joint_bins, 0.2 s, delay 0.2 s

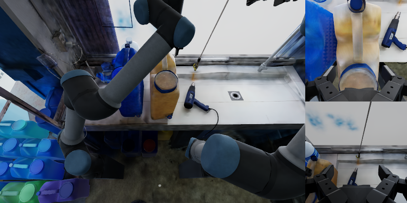R joints -205 -104 55 -80 -74 -18, 427 -357 771, 67 0 -74, 0 -100 0, 85. L joints -234 -59 28 -58 -92 -55, 479 -71 497, -4 0 -100, 2 -100 0, 85. Camera -85 15 1028, 48 -2 -88, -1 -100 1

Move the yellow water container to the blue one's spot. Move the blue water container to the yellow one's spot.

128 128 128 128 128 128 254 128 127 129 128 128 128 254
